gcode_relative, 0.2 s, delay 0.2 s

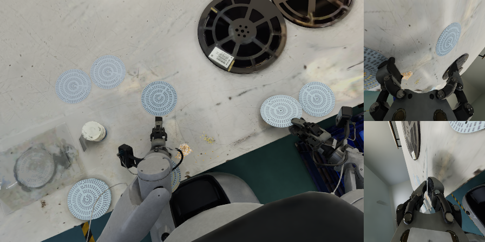R 213 -375 76, 85 24 -46, -45 -11 -89, 2. L 338 35 44, 50 -18 -85, 80 -26 53, 120. Camera 233 4 859, 15 -6 -99, -39 -92 0

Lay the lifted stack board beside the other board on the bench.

T1 G91 G1 X-0.4 Y-0.1 Z-0.8 A0.2 B0.1 C0.0 S0.0
T2 G91 G1 X0.0 Y0.2 Z-0.1 A0.0 B0.0 C0.0 S120.6
